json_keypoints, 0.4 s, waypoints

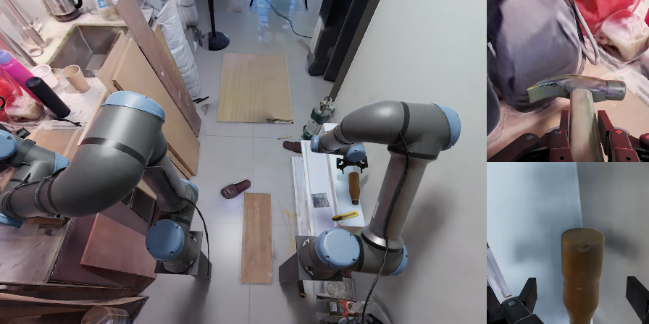R 452 -541 -260, -26 -36 -89, -13 -90 41, 83. L 281 842 156, 42 65 -63, 84 -54 0, 29. Camera -148 29 839, 50 1 -87, 4 -100 1
{"right": {"points": [483.7, -497.4, -153.1, 458.6, -494.3, -281.2, 445.3, -587.8, -239.2]}, "left": {"points": [231.2, 763.9, 232.2, 301.8, 829.0, 156.2, 260.5, 855.4, 156.2]}}

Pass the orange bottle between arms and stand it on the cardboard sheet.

{"right": {"points": [475.0, -514.0, -171.8, 449.5, -513.4, -297.4, 437.7, -595.6, -263.3]}, "left": {"points": [231.0, 763.9, 159.7, 289.5, 836.8, 83.8, 272.5, 847.7, 83.8]}}
